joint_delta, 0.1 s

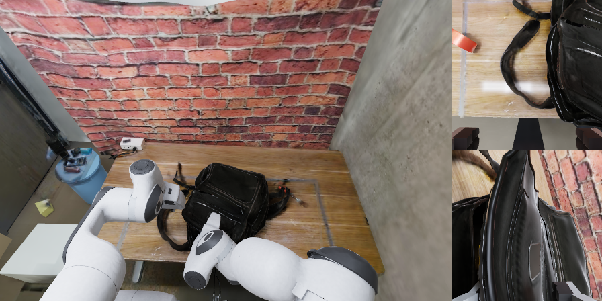R joints 8 -9 48 -155 -87 142 109, 304 61 210, 79 -8 -61, 56 -31 76, 43. L joints 0 -39 0 -158 1 120 44, 332 251 327, 1 2 -100, 0 -100 -2, 78. Camera -47 -3 1146, 64 1 -77, 3 -100 1

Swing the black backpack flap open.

R521410412494720592262502
